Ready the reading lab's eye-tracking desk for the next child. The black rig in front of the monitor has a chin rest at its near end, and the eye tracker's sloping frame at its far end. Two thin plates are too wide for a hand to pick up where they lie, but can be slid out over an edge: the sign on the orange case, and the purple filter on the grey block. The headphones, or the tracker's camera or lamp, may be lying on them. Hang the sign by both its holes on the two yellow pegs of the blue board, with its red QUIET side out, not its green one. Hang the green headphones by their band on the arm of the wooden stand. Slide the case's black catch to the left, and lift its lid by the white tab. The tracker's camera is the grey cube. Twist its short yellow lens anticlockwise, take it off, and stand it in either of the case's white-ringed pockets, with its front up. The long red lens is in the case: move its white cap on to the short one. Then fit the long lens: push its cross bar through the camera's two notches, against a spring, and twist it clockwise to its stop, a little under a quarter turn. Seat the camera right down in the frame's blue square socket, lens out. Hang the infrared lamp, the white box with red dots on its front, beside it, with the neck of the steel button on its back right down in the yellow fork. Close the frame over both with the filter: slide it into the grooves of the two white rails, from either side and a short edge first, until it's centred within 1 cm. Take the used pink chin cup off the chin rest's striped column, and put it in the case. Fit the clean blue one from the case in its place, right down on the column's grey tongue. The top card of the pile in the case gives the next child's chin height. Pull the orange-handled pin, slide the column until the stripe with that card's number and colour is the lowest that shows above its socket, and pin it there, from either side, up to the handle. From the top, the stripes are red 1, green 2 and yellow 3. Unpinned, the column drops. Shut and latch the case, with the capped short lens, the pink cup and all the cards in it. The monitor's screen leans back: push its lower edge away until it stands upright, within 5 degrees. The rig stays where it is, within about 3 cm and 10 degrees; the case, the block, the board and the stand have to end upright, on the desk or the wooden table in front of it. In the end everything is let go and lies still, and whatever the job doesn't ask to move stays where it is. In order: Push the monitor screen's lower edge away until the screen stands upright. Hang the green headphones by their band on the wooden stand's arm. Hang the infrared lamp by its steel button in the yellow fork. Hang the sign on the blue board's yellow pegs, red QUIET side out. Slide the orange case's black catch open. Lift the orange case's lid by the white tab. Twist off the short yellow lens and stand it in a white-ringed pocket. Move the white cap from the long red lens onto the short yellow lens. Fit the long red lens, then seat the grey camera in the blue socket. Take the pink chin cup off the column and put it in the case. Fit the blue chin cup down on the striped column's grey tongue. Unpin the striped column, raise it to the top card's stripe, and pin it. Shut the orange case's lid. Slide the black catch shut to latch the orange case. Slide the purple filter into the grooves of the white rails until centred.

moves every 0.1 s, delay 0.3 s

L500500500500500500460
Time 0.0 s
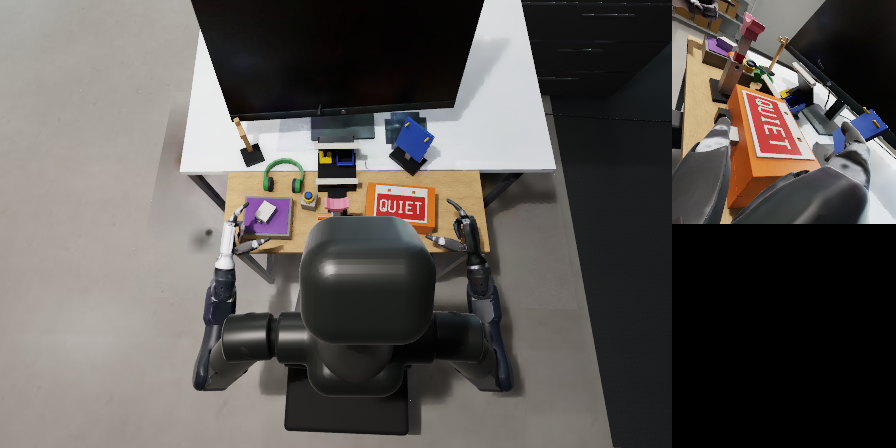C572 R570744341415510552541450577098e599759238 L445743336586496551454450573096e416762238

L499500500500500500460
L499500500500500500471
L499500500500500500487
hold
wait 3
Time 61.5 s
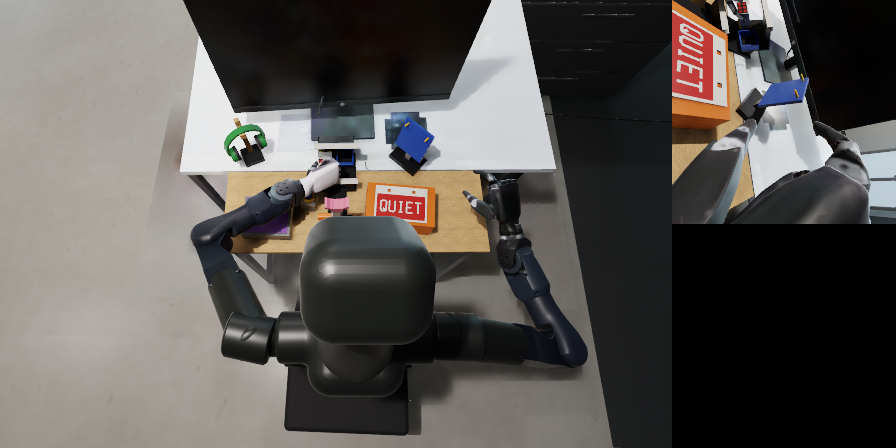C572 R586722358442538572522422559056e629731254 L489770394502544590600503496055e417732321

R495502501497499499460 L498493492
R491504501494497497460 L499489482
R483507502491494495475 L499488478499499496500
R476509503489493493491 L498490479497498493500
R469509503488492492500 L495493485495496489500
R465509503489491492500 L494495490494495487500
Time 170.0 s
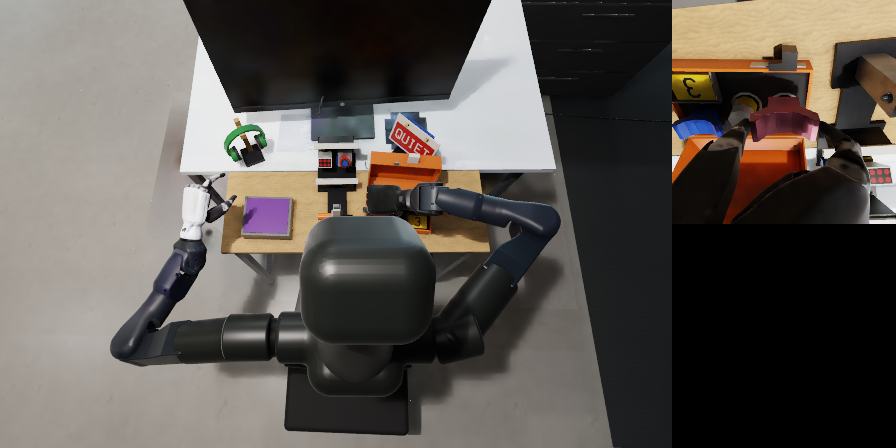C572 R528757349502597526401499511065e612703321 L430723354566529569476421557058e381728256

R504507498e501489501
R504504500
R501498502
R500498501
R500498501
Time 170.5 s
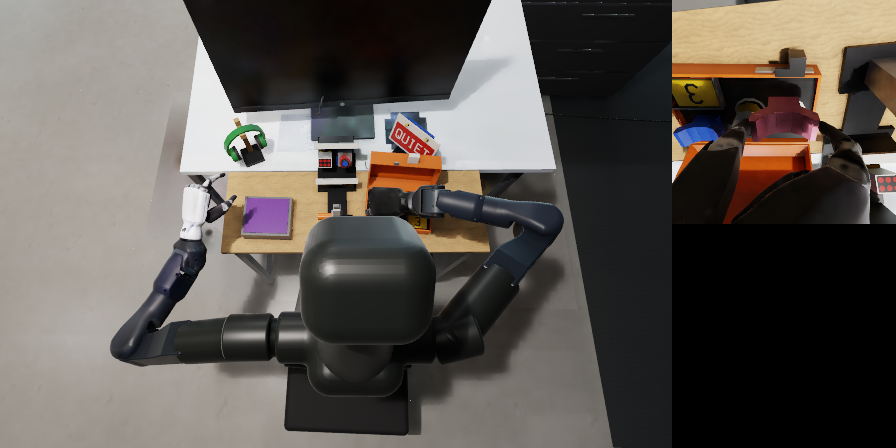C572 R530760349502597525401499511065e613701320 L430723354566529569476421557058e381728256

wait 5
R501507499499500501490
R502514498
R502512497499500501490
R501514496
R500513498e497498503
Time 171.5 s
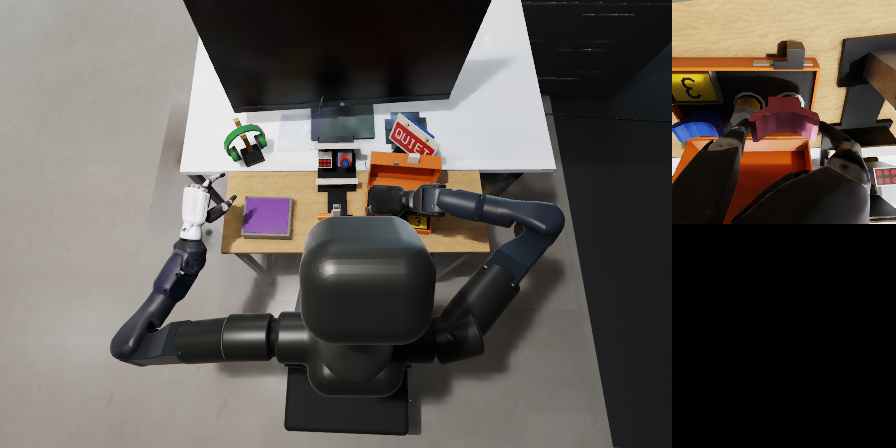C572 R530760350500596527401497511065e613700320 L430723354566529569476421557058e381728256

R500513497e496495504
R500510498
R498504502
R497505501
R498507500
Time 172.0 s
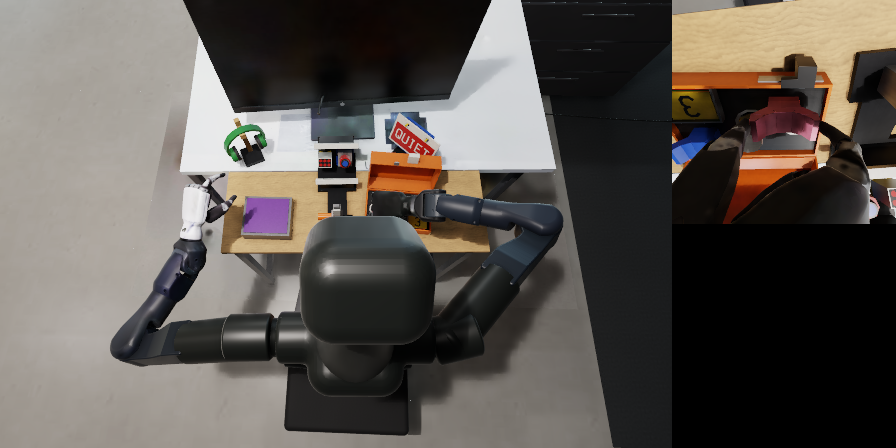C572 R532767348501597525401498511065e613702320 L430723354566529569476421557058e381728256

R498509499e496498504
R498507498e496495504
R500504498
hold
hold
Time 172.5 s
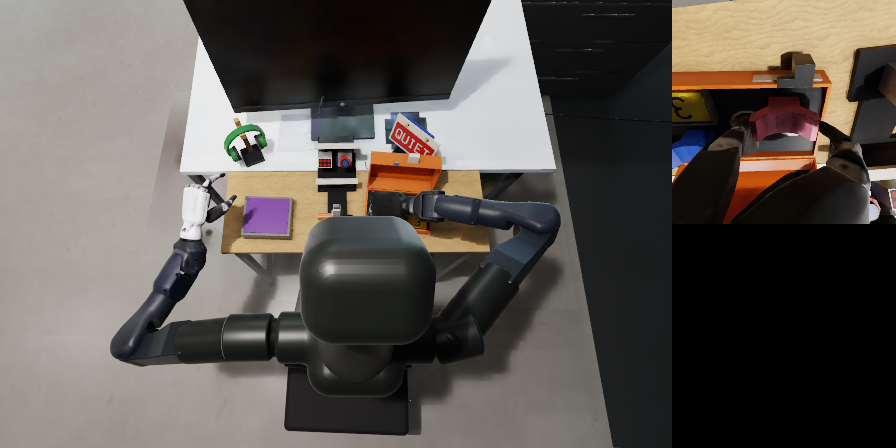C572 R532769349500597526401497512065e612702320 L430723354566529569476421557058e381728256

hold
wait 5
R500500500500500500522
R499500500500500500522
R499500500500500500518
R500500500500500500505
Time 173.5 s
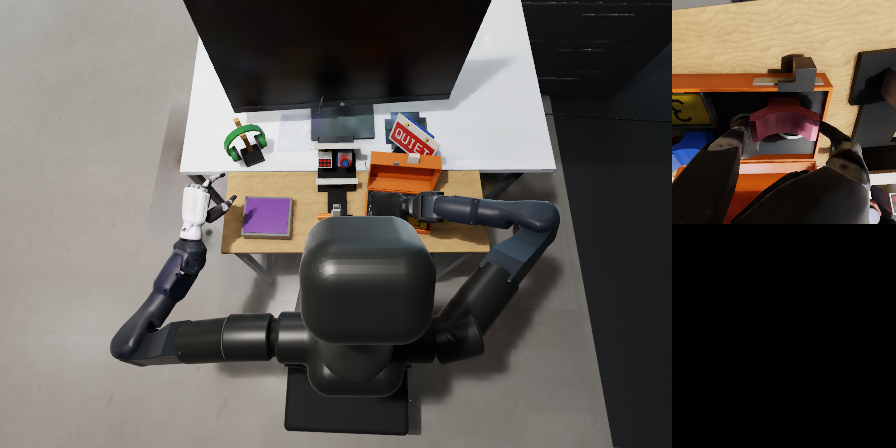C572 R531770349500597526401497511065e612701321 L430723354566529569476421557058e381728256

hold
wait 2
R501491498
R500482495
R503474495501500500510
R507470497502500500510
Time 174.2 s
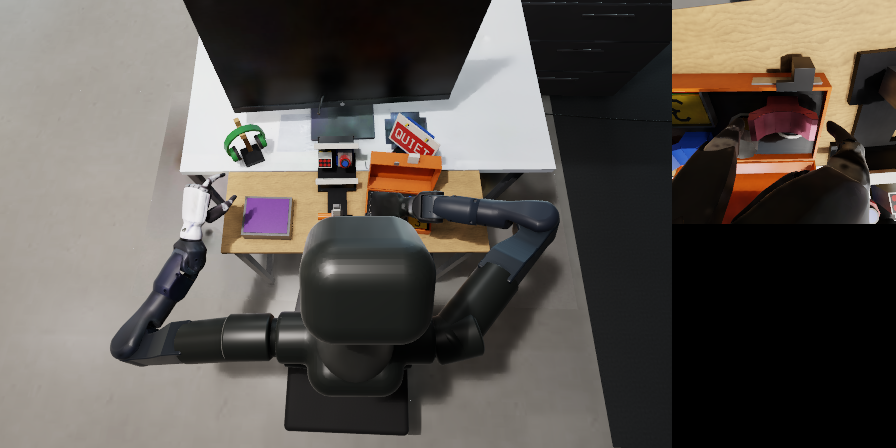C572 R531769349500597526401497511078e612700321 L430723354566529569476421557058e381728256

R519477505501500500505
R530484513
R531491515501502499500e512478488
R532494515501503498500e510479489
R535495515
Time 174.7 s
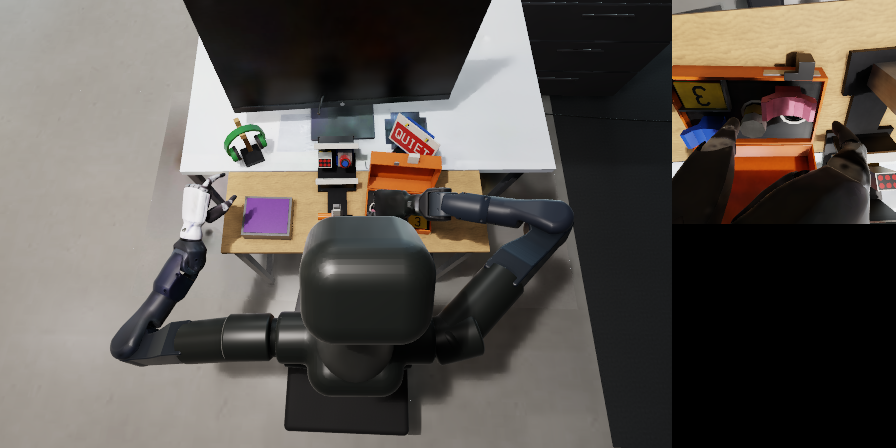C572 R535760347499597526400497509086e615693318 L430723354566529569476421557058e381728256

R535496517
R532501515
R525504510e501487497
R520505506e498486500
R517502508
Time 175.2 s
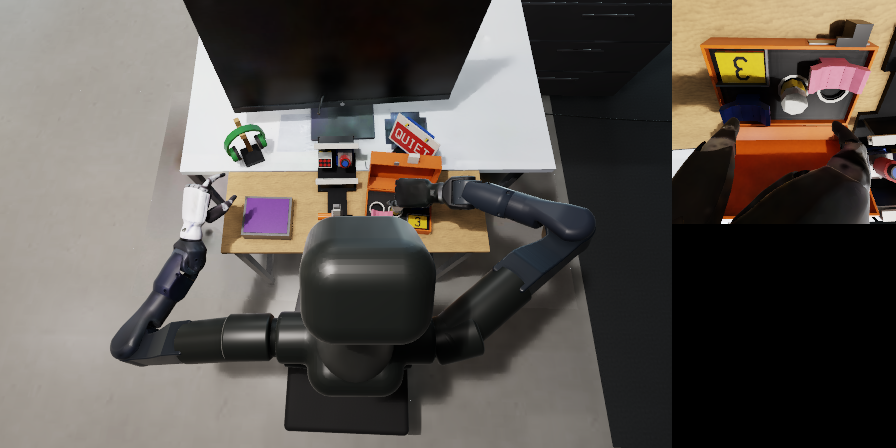C572 R549757355500596527401497510086e620686313 L430723354566529569476421557058e381728256

R511499508
R509502504
R507505501499500499500e495490505
R507506501e493487506
R506503504
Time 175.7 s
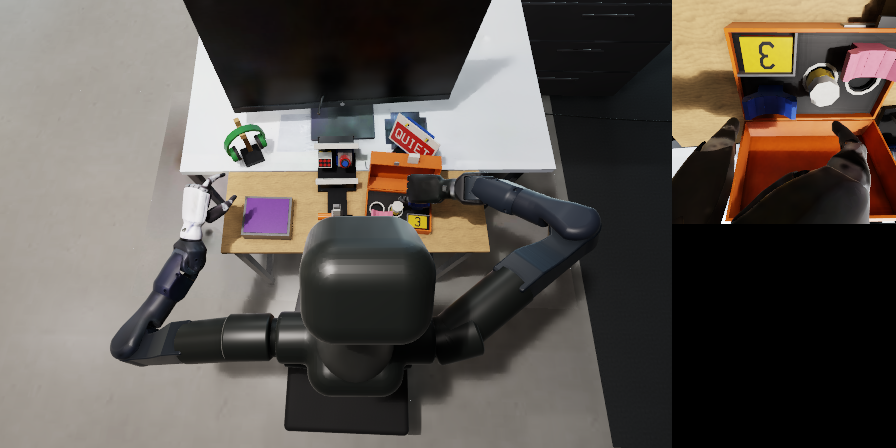C572 R557759358501596528401498511086e620683312 L430723354566529569476421557058e381728256

R502501505
R503503503
R502503501e494493505
R501502499e494492505
hold
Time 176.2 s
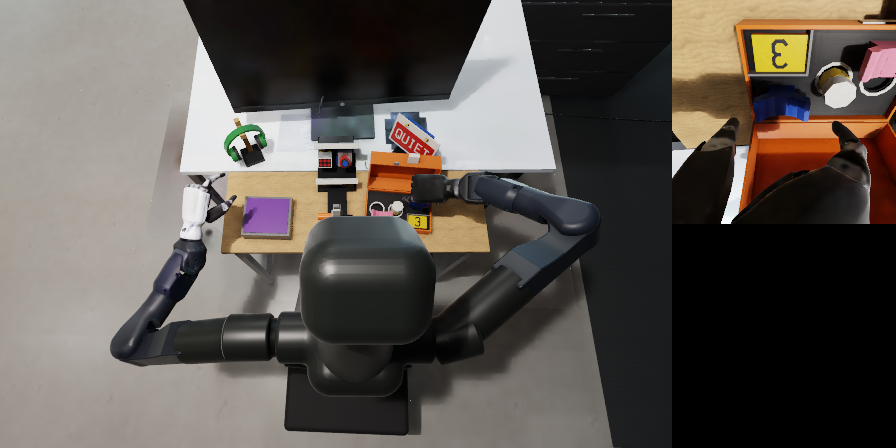C572 R560761359502596527401499511086e619680313 L430723354566529569476421557058e381728256

R497496502
R498498501
hold
hold
hold
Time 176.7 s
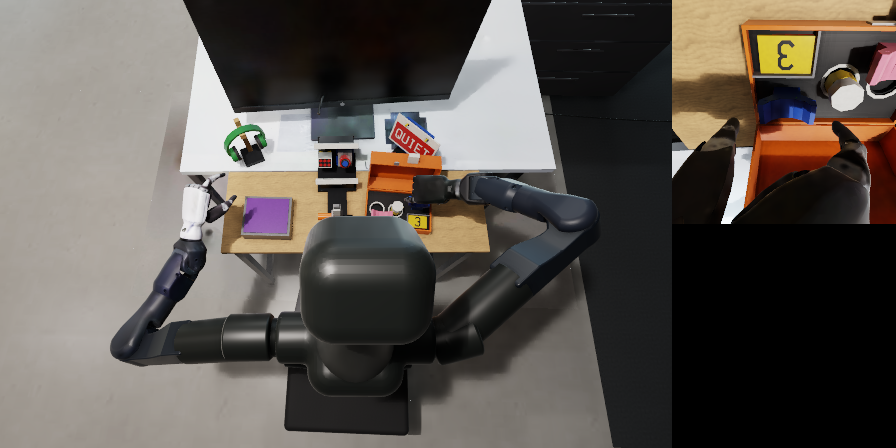C572 R562762359503596527401500511086e618678314 L430723354566529569476421557058e381728256

hold
R500507502
R500513504
R500515504
R501514501e489499511
R501512501e488496511
R501509501
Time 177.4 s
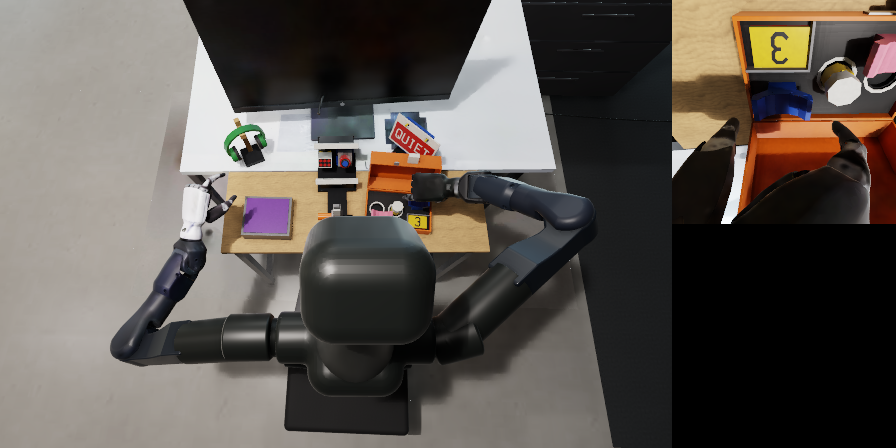C572 R561763361501596527401498511086e617679316 L430723354566529569476421557059e381728256

R498505505
R500507503
R501508502e491499508
R501507500e490496508
R500504499499500498460
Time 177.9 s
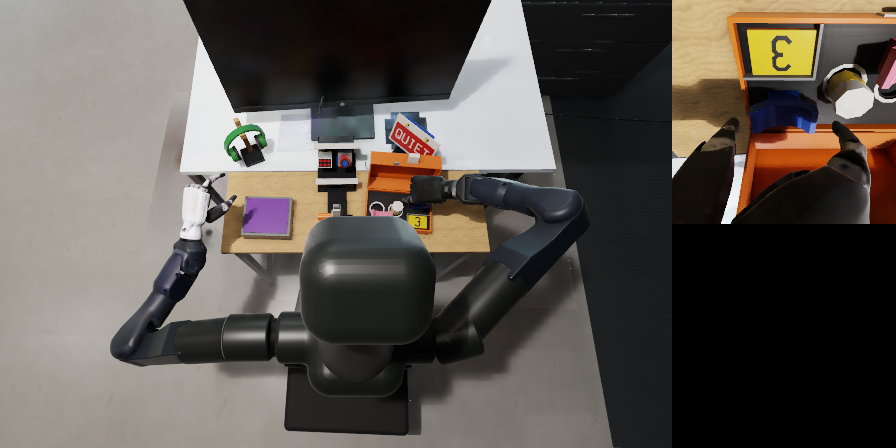C572 R561768362502596527401499511086e613680319 L430723354566529569476421557059e381728256

R498499502500500500460
R499499501500500500460
R501500500500500500460
R501500500500500500460
R501500500500500500460
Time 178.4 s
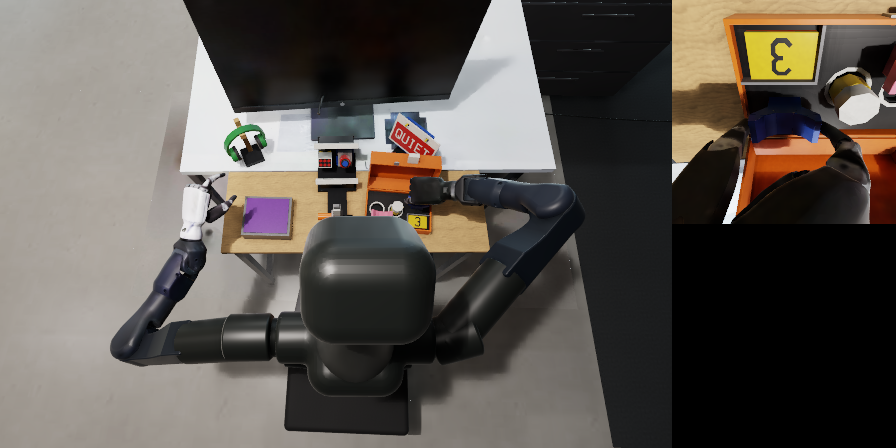C572 R561771361502597526401499512065e611679322 L430723354566529569476421557059e381728256

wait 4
R500489499
R500478500
R498467500502500500490
R496462500504500499490
R481460494506499500490e497467492
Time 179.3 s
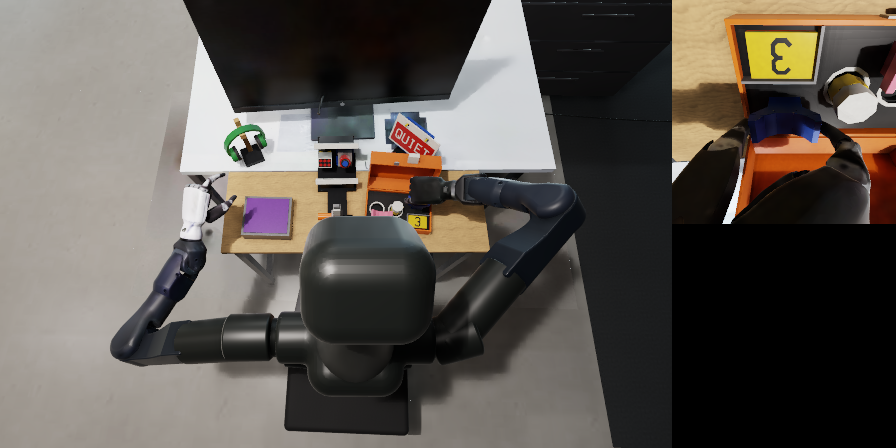C572 R561769361502597525401499511065e611678321 L430723354566529569476421557059e381728256

R466459491508498500490e493468494
R456460488507497500490
R450461487505497501490
R455468489503497501490
R460474490502496501490
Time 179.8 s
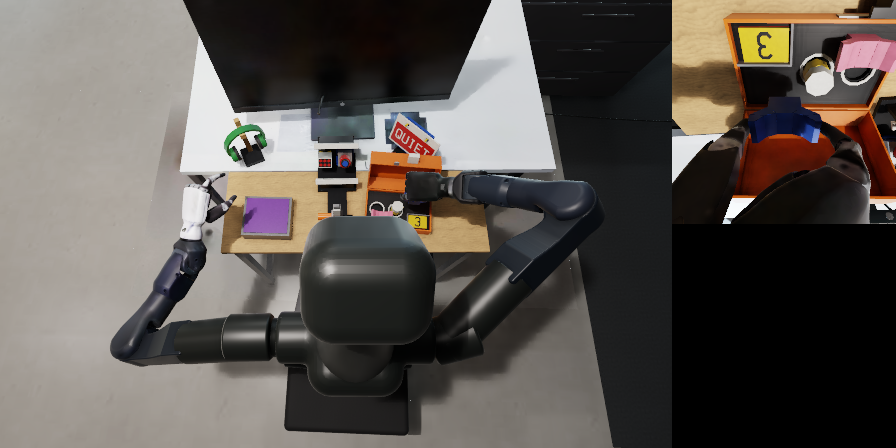C572 R553753358503595532401500511065e611666318 L430723354566529569476421557059e381728256

R464479492502497500490
R476486495
R475486494
R471485493
R464481491500497500490e481493509
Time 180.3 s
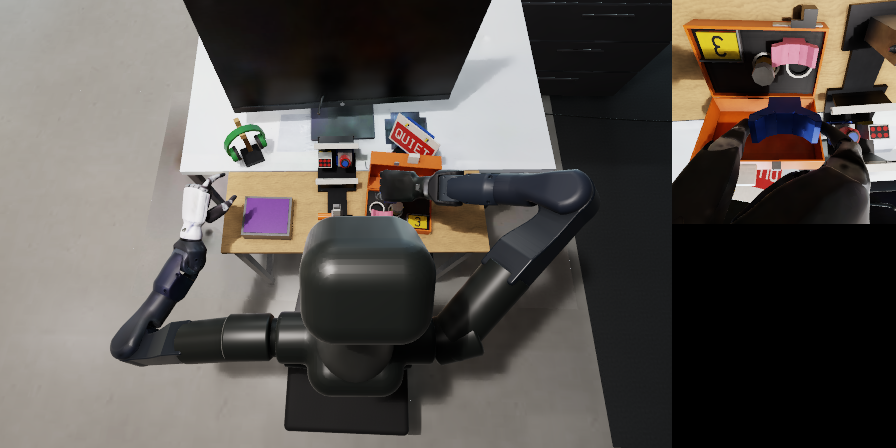C572 R534740354501593536400498508065e604658320 L430723354566529569476421557059e381728256

R474487493500497500490e487496506
R475489493500498500490
R471489491498498499490
R463485491499497500490
R474489494
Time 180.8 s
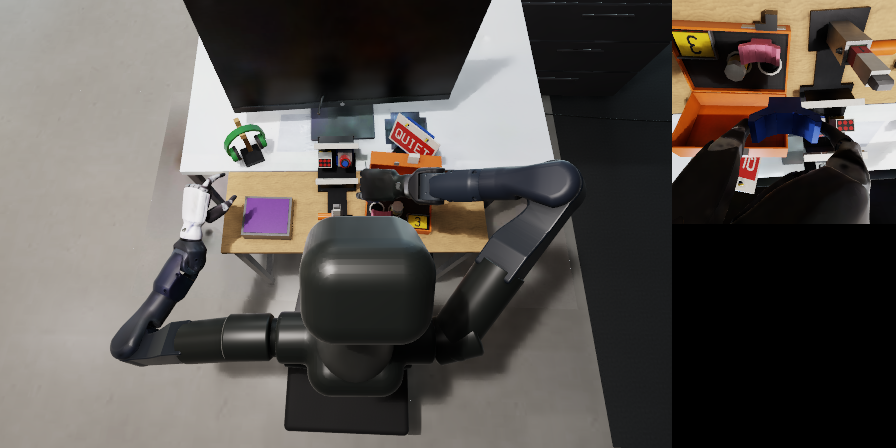C572 R522734351500594535400498508065e596654323 L430723354566529569476421557059e381728256

R477492495500498499490
R476493495498498499490
R474492496499498500490e482500508
R479494496499498499490e486502507
R485497496498498500490
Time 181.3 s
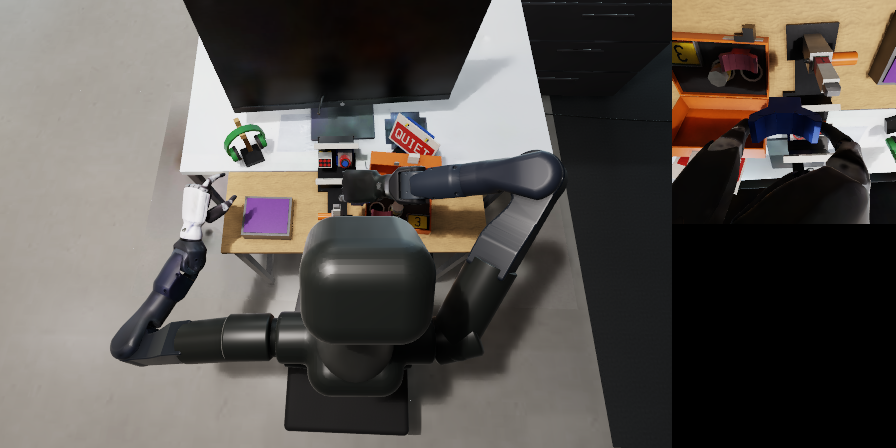C572 R510729348500595532400498506065e587651326 L430723354566529569476421557059e381728256

R488500497497498500490
R490502497497499499490
R491503497
R491503497498498499490
R491502498
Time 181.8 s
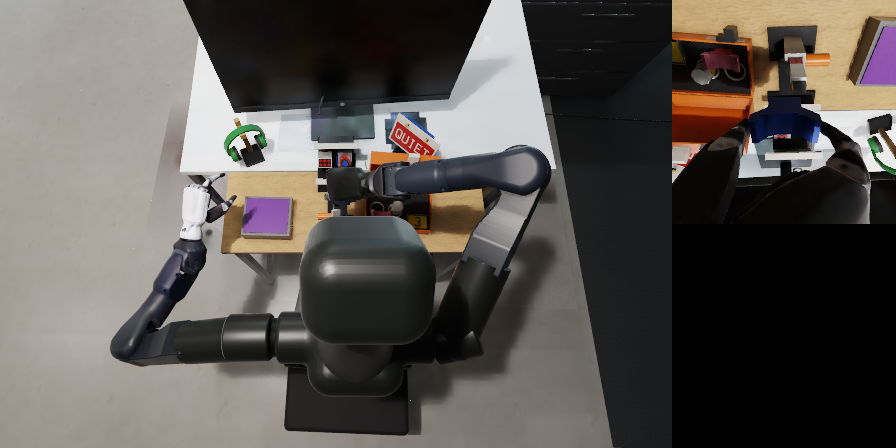C572 R501726347499595530400498503065e581651329 L430723354566529569476421557059e381728256

R492502498498499500490
R493502497
R496501498
R498501499
hold
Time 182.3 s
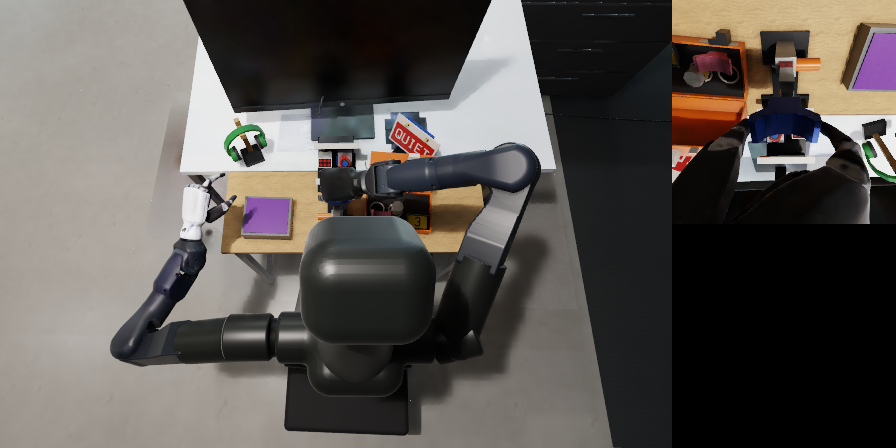C572 R498727347499596528400499502065e577651330 L430723354566529569476421557059e381728256

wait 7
R500504498498499500490
R500508496
R500509497
R500509498
R500507500
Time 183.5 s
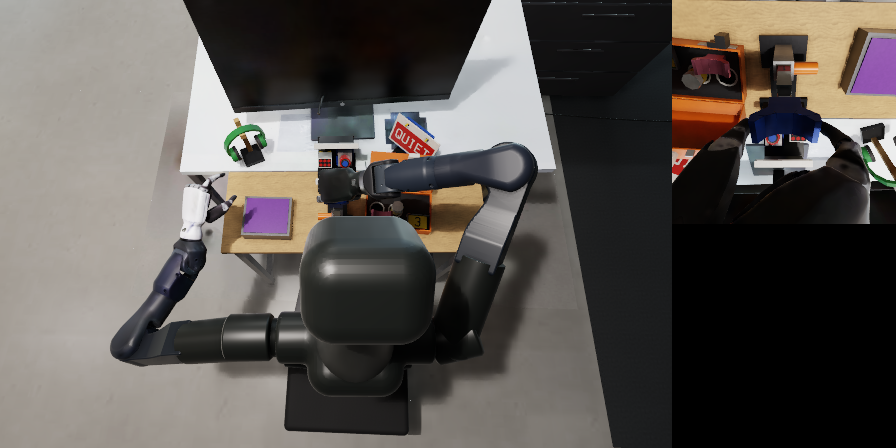C572 R497728346499597526400499501065e576652331 L430723354566529569476421557059e381728256

R500506501
R500505501
R500503500
R499502501
R498501502
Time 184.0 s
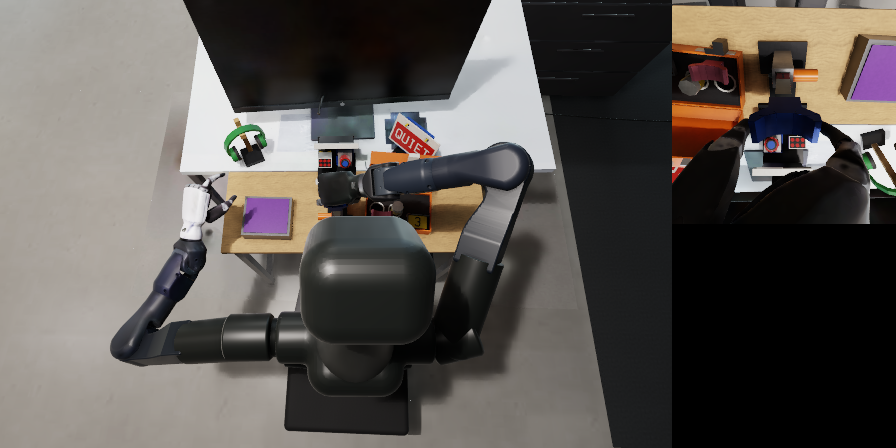C572 R497731345499597525400499501065e576654332 L430723354566529569476421557059e381728256

R500502503
R501501505
R502502502
R503501499
R502502499
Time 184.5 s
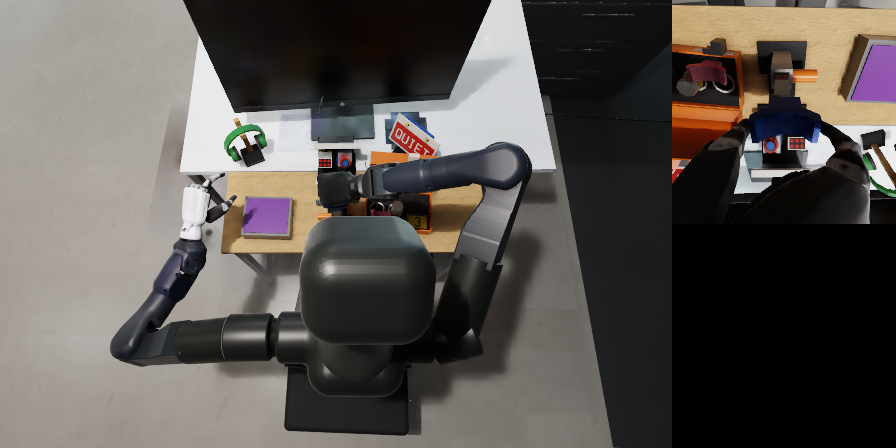C572 R496732346499597525400499501065e576655333 L430723354566529569476421557059e381728256

R499501500
R499504501
R500506501
R500506501
R500506500
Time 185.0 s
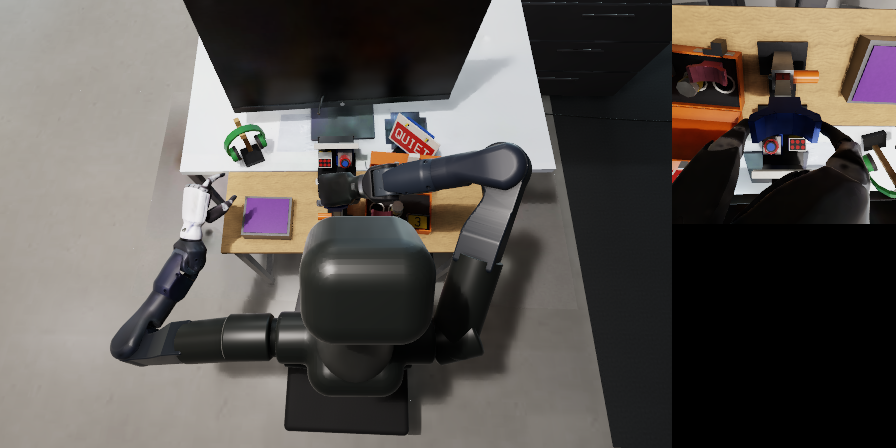C572 R497732345499597525400499501065e576655333 L430723354566529569476421557059e381728256

R500507500
R500506500
R500503500
hold
hold
